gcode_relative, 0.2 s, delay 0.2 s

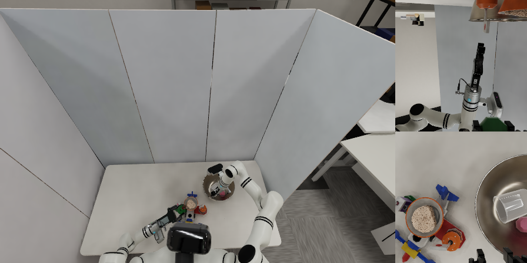R 391 -178 175, 4 19 -98, 48 -87 -15, 32. L 280 29 243, 39 -87 30, 91 42 3, 39. Camera -84 -34 1295, 66 -4 -75, -4 -100 1

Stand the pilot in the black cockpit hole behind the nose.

T1 G91 G1 X-20.1 Y34.1 Z30.2 A5.2 B3.2 C-0.1 S31.3
T2 G91 G1 X0.0 Y0.3 Z0.4 A0.0 B0.0 C0.0 S22.3
